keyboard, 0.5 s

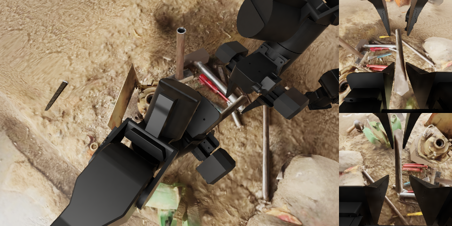R 146 374 195, -31 91 -27, -60 3 80, 45. L 75 395 141, 59 67 44, 60 0 -80, 20. Camera 592, -1 91 41, 100 1 0

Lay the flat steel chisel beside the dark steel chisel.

R> d17 r16 w13 k4 j6 L> x20
